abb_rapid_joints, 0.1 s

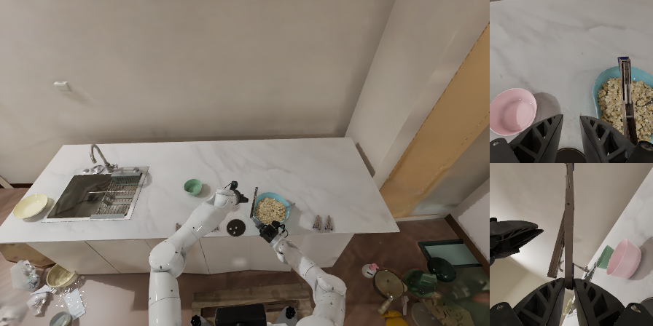R joints -46 -57 16 -53 126 -2 48, 598 -84 134, 72 66 20, 41 -18 -89, 7. L joints 2 -76 -4 -56 -108 43 30, 679 -17 228, 62 -26 -74, -37 -93 2, 16. Camera -65 -10 1250, 69 -4 -72, -8 -100 -2
T_ROB_R: MoveAbsJ [-45.6,-57.1,16.3,-53.1,125.5,-1.8,47.8], vmax, fine, tool0;
T_ROB_R: g_MoveTo 7.4;
T_ROB_L: MoveAbsJ [1.6,-76.3,-3.9,-56.3,-107.5,42.6,30.2], vmax, fine, tool0;
T_ROB_L: g_MoveTo 15.7;

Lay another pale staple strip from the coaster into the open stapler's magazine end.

T_ROB_R: MoveAbsJ [-46.4,-55.4,16.8,-54.7,126.3,-2.2,47.8], vmax, fine, tool0;
T_ROB_R: g_MoveTo 0.0;
T_ROB_L: MoveAbsJ [4.0,-73.4,-3.0,-61.4,-107.7,41.7,31.6], vmax, fine, tool0;
T_ROB_L: g_MoveTo 15.1;
